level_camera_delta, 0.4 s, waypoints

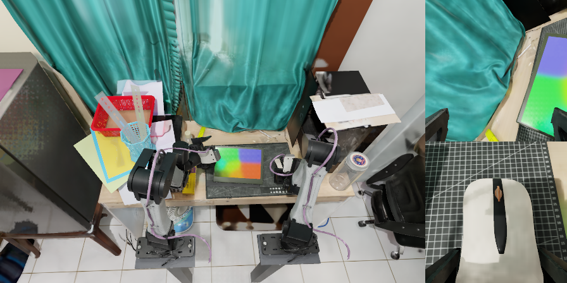R 326 1066 556, -2 73 68, 100 1 1, 61. L -8 864 565, 69 26 67, 35 69 -63, 84. Camera 1098, -1 82 57, 100 1 0

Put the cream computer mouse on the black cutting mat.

R503507498499503499494 L500500500500500500501
